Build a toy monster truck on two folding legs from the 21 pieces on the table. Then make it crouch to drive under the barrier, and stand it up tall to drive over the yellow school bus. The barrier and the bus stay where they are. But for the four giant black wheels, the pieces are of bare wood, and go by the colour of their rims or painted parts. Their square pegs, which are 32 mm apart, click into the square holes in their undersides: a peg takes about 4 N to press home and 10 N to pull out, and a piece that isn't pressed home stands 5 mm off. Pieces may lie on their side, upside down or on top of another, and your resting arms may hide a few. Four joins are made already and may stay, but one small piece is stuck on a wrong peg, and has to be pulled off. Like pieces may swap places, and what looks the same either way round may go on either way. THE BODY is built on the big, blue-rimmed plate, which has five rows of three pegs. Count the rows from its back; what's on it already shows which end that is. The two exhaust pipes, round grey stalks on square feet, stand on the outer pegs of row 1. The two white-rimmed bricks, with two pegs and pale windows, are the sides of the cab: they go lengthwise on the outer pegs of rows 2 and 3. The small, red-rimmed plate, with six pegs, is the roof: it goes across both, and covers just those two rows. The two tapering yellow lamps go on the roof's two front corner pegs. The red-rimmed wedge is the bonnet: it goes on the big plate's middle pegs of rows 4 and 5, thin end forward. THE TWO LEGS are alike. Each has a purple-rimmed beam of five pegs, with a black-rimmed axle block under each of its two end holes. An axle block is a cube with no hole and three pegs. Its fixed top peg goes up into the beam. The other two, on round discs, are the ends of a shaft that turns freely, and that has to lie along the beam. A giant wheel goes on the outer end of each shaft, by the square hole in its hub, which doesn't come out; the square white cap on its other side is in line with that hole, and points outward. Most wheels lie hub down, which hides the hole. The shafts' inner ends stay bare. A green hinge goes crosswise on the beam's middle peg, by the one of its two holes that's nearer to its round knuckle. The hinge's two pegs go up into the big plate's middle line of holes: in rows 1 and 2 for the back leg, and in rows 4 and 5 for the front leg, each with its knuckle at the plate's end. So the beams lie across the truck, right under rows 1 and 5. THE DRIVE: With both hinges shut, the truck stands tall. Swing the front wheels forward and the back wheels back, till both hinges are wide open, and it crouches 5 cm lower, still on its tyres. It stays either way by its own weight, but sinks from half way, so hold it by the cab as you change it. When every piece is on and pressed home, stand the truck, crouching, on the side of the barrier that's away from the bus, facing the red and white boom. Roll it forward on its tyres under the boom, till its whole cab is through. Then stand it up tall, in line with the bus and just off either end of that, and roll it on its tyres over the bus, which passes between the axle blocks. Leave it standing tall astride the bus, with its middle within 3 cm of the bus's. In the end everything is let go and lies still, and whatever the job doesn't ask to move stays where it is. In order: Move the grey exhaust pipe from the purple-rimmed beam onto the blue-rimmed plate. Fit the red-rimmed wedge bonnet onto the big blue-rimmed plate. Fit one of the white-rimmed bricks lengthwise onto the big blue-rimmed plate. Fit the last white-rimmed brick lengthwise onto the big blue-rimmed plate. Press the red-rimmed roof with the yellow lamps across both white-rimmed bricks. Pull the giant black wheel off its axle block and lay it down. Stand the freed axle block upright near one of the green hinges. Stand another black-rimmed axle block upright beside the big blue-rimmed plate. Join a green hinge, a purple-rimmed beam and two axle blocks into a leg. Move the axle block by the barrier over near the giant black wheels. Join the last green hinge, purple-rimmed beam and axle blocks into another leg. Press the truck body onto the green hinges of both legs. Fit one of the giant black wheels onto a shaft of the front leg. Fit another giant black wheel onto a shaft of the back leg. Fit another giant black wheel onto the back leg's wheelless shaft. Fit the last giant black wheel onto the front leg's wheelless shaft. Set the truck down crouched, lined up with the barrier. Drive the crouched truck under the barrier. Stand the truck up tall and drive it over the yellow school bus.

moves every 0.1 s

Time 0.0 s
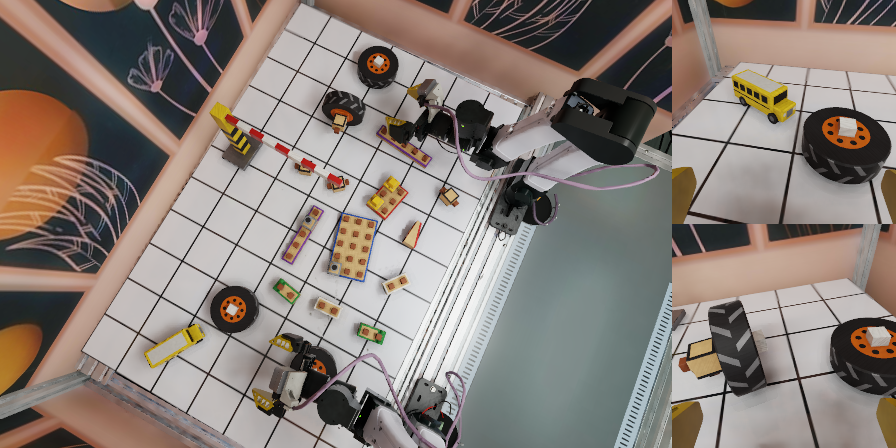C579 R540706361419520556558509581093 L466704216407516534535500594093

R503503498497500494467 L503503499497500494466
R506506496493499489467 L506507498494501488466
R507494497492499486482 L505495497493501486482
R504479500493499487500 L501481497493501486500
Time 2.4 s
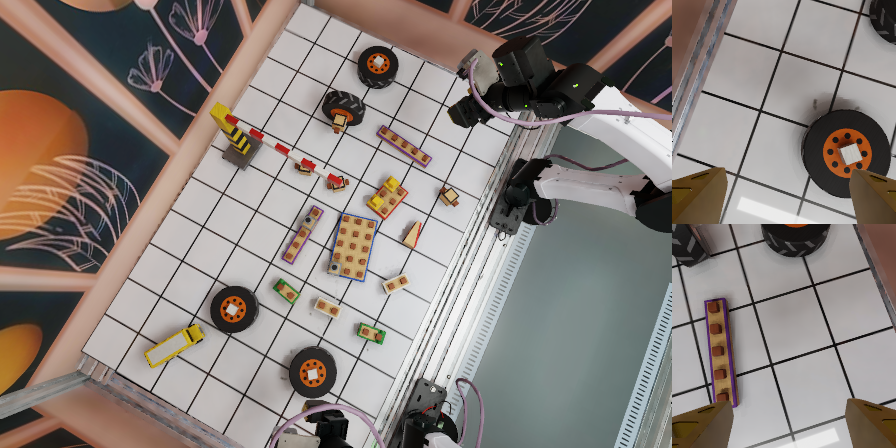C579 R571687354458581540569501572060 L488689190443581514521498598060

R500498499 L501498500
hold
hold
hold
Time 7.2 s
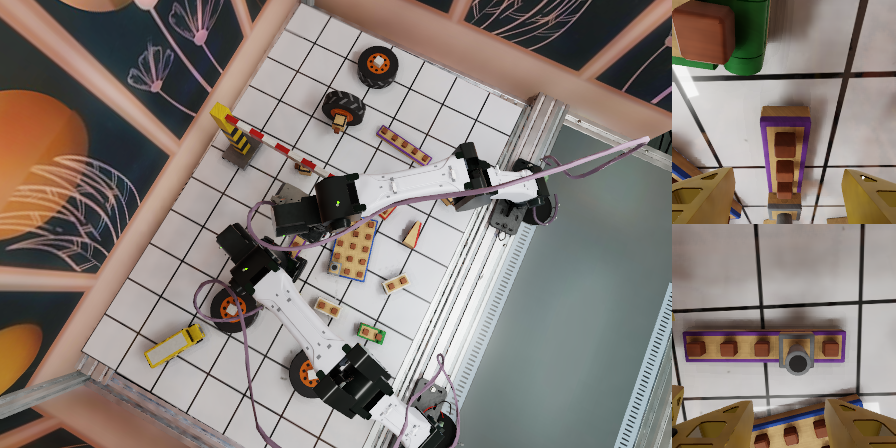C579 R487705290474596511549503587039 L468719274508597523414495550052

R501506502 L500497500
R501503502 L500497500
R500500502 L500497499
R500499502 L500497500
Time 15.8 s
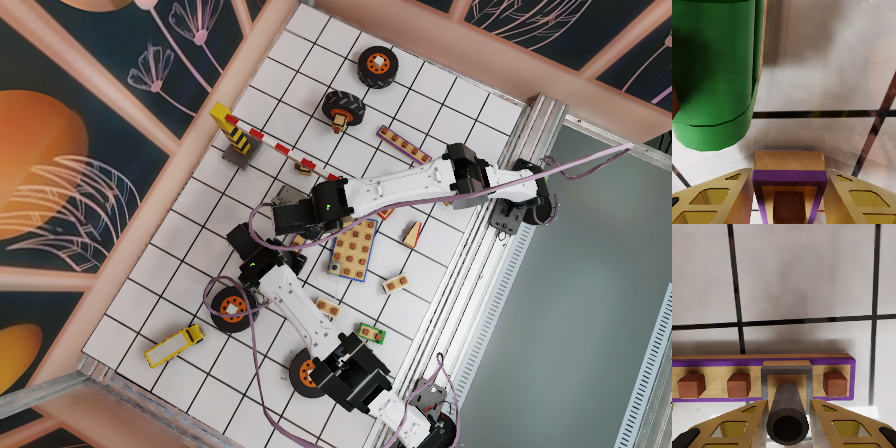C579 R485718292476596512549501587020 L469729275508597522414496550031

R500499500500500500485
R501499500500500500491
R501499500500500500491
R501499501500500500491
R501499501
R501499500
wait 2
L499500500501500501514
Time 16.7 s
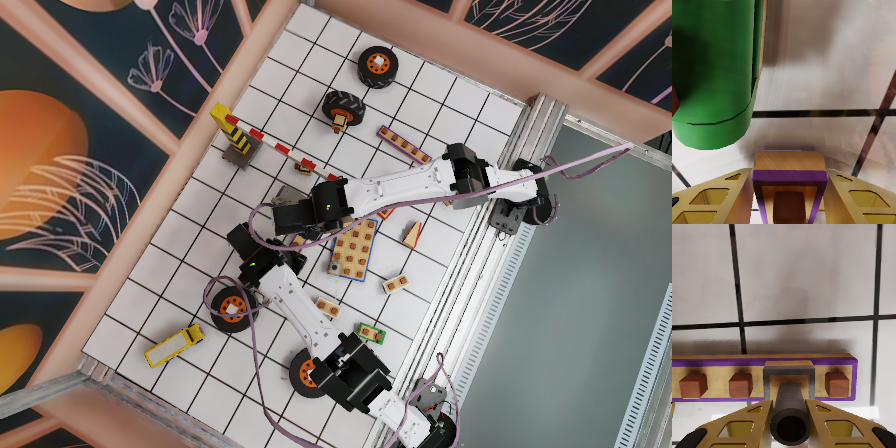C579 R485718292475596512549501587017 L469729275508597522414496551032

L499500500501500501507
L499501500500500500505
hold
hold
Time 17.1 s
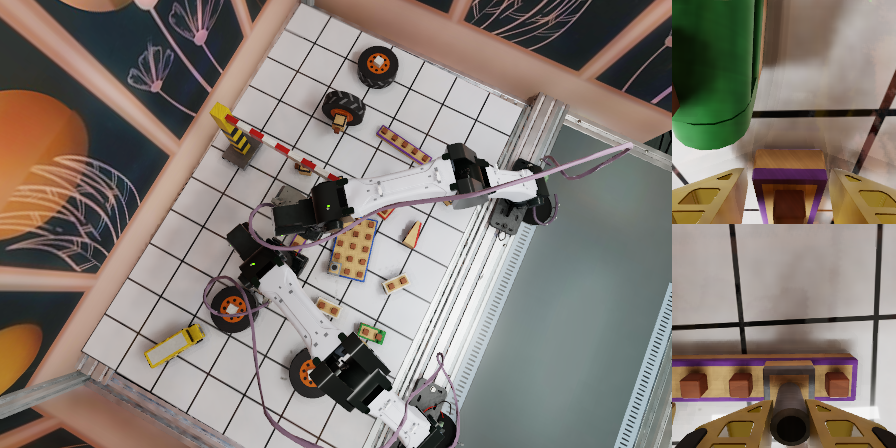C579 R485718292475596512549501587017 L469729275508597522414496551039

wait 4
R500499497 L501500500
R500499494 L503500500501500500500
R500499495 L503500500
R499498496 L502501499
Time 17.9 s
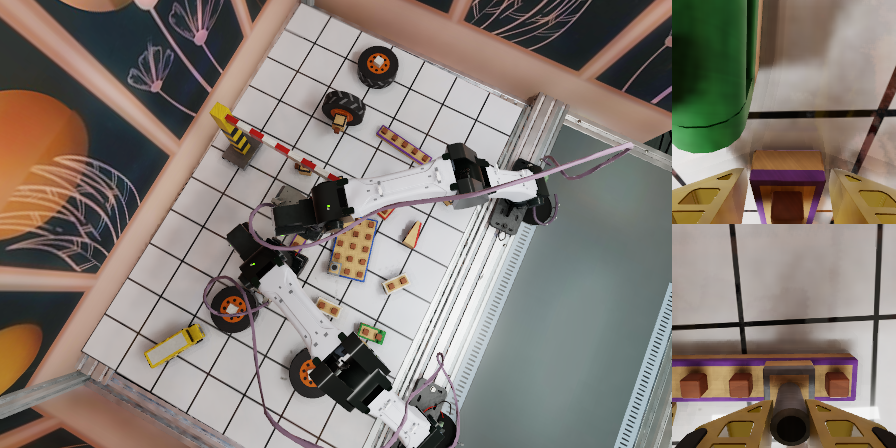C579 R485718292475596512549501587017 L469729276508597522414496550039

R498498496 L503500498
R498498496 L503499498
R498498496 L503499498
R498498496 L503498499
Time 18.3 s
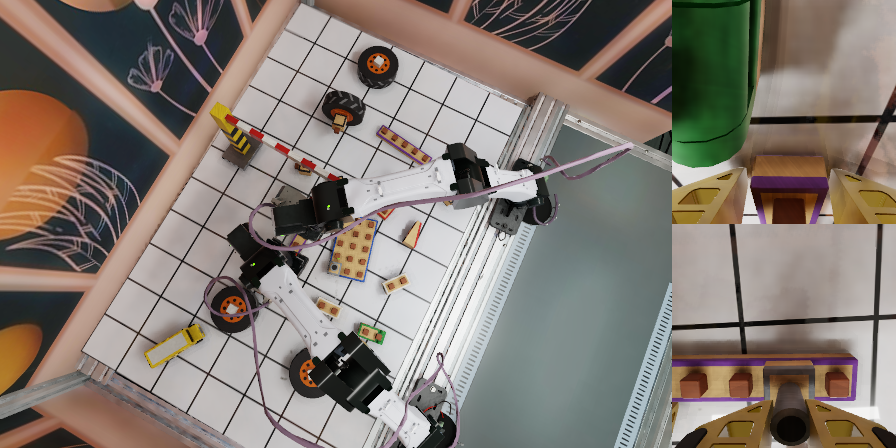C579 R485717292475596512549501587017 L469730275508597522414496550039

R498498496 L502497499
R498499496 L502497499
R497499497 L502497499
R498501499 L502498499
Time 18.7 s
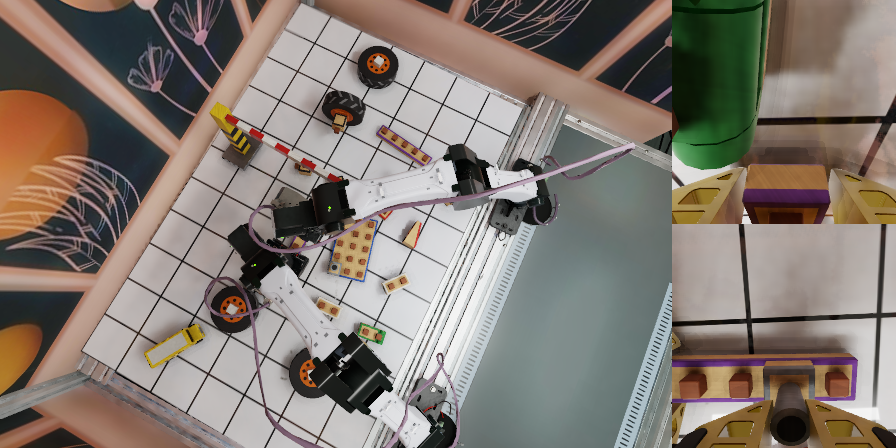C579 R485716291474596512548502588017 L470730275508597522414496550039

R499503501 L501498500
R500504501 L501498501
R500504501 L500498501
R499503501 L500498501
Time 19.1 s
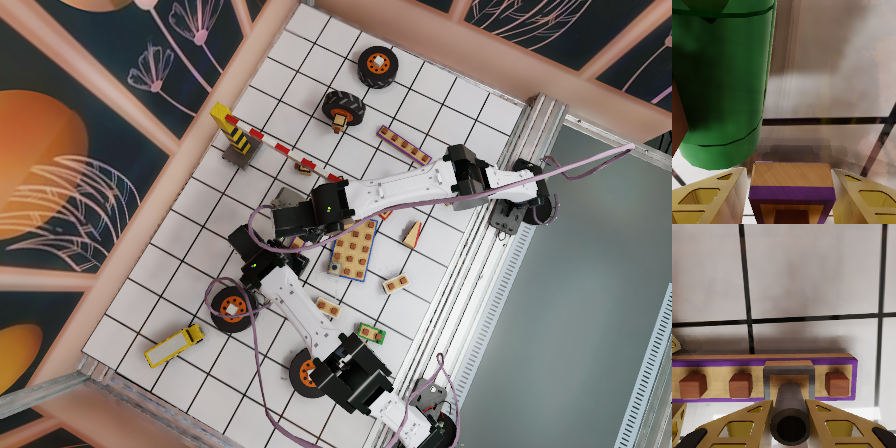C579 R485717291475596512549502587017 L470730275508597522414496550039

R499502501 L500498501
L500498501
R499498501 L500498501
R499498501 L500498501
R499498501 L500498501
L500498501
L500498501
L500498500
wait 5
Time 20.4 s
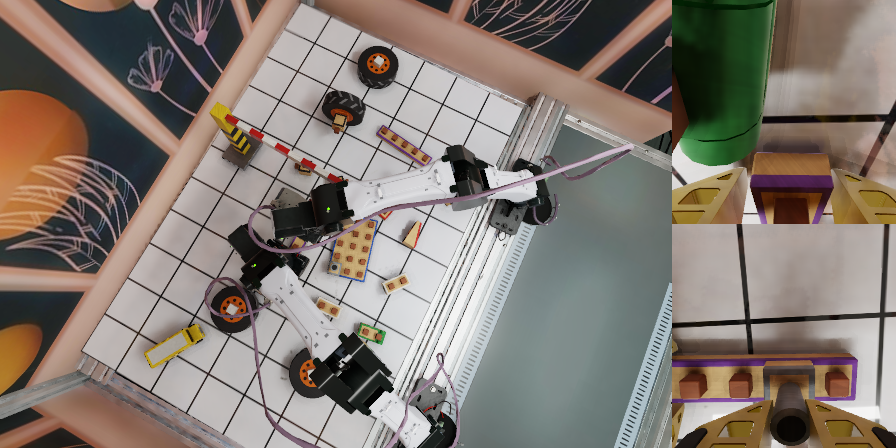C579 R485717291475596512549502587017 L470730275508597523414496550039

hold
hold
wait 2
L501500499503500499500
L502500497505500498500
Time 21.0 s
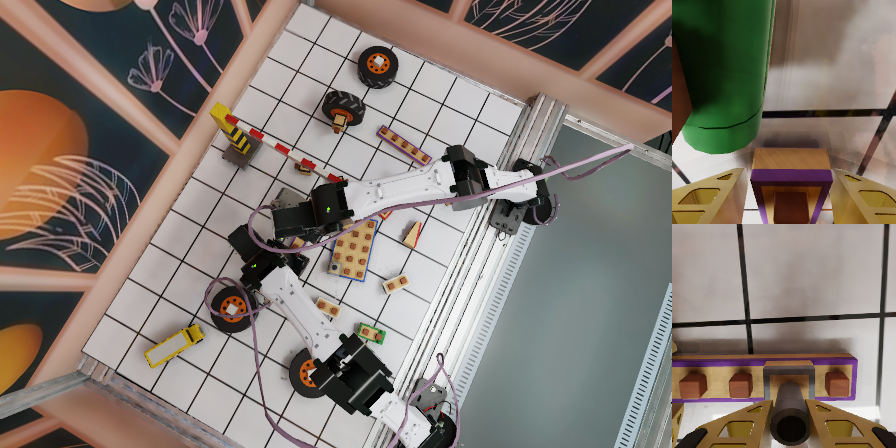C579 R485717291475596512549502587017 L470729275508597523414495551039

R500499497 L502500497507500497500
R499499494 L501502498508500497500
R498500491 L499504499506500497500
R497501488 L499505499504501498500
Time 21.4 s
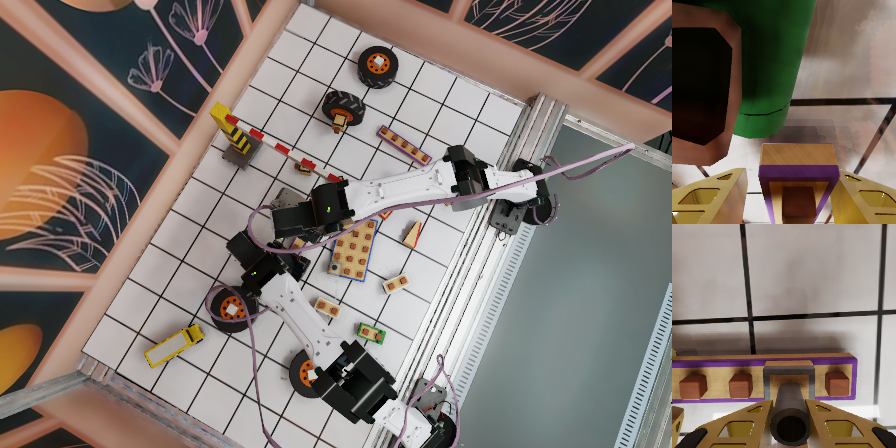C579 R485716290475596512549502587017 L471727275511595529413495549039

R498505488 L500508499
R500507489 L500508500
R502508493 L500508499
R502508496 L499507499
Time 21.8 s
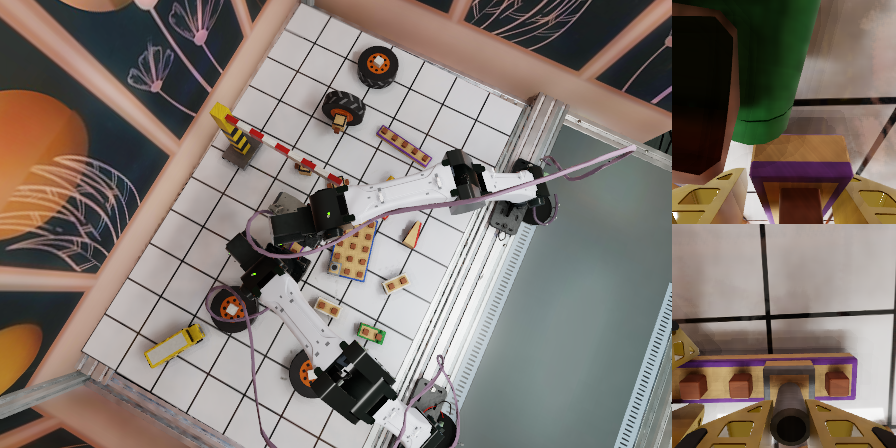C579 R484715288474596511549503587017 L471727275512594530414495550039

R502508497 L498506499
R502507498 L498505499
R501507498 L498504499
R501507498 L499504499
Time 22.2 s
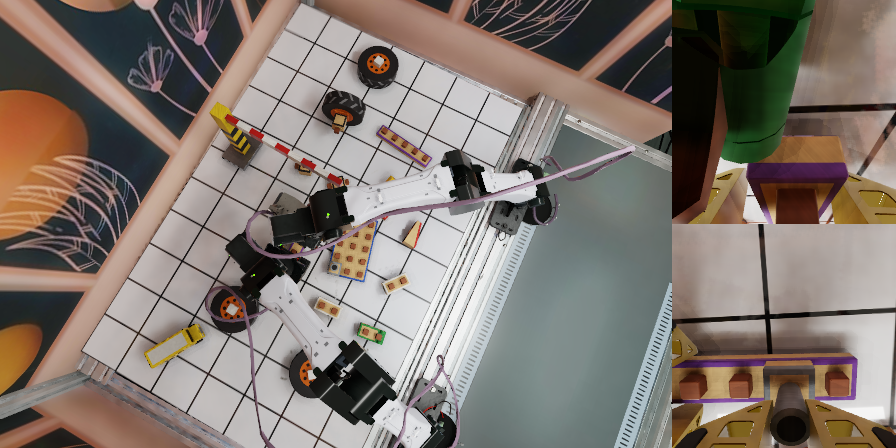C579 R484716288474596512549503587017 L471728275512594531414494551039

R501505498 L500504499
R501502499 L500503499
L500503500
L500502500
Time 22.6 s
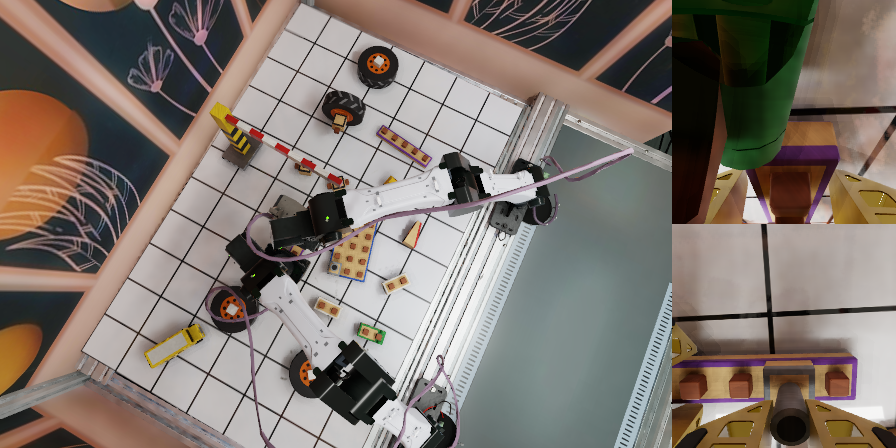C579 R484717287475596512549502587017 L471728275512594531414494551039

L500502500
L500502500
L500502500
L500502500
L500502500
L500502500
L500502500
L500502500
hold
L500502500
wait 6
